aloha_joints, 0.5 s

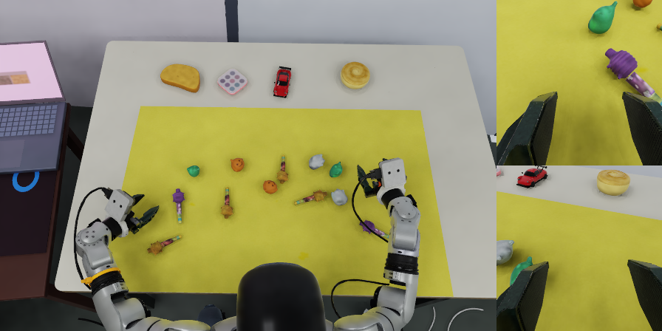R joints -29 -39 -14 11 19 35 26, 405 -272 83, 92 18 -36, 22 -97 7, 62. L joints -24 49 15 34 -18 11 -68, 332 280 45, 69 -57 -45, -61 -79 6, 47. Camera -10 42 972, 43 -1 -90, -2 -100 0
[-0.425, 0.862, 0.260, 0.597, -0.307, 0.196, -1.182, 0.59, -0.508, -0.686, -0.249, 0.185, 0.338, 0.608, 0.452, 0.77]

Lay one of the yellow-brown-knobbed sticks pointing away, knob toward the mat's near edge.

[-0.170, 0.969, 0.348, 0.393, -0.369, 0.142, -1.359, 0.58, -0.637, -0.653, -0.157, 0.051, 0.367, 1.028, 0.316, 0.68]
